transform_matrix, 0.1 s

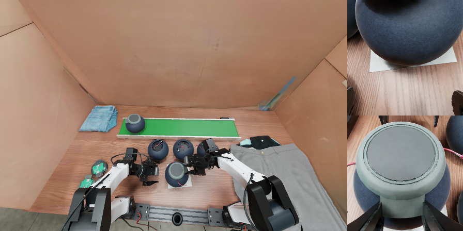R 195 -40 107, -13 76 -64, 99 16 0, 38. L 182 128 66, 14 -76 -64, -99 -5 -16, 93. Camera -46 13 850, 64 5 -76, 6 -100 -1
right matrix: -0.101 0.987 -0.126 0.195 0.634 0.161 0.756 -0.040 0.767 -0.003 -0.642 0.107; gripper: 0.038
left matrix: -0.091 -0.986 0.138 0.182 -0.649 -0.046 -0.760 0.128 0.756 -0.159 -0.636 0.066; gripper: 0.093

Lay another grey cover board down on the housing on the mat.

right matrix: -0.103 0.987 -0.122 0.194 0.641 0.159 0.751 -0.041 0.761 -0.001 -0.649 0.102; gripper: 0.065
left matrix: -0.090 -0.986 0.138 0.182 -0.649 -0.047 -0.760 0.128 0.756 -0.158 -0.636 0.066; gripper: 0.094
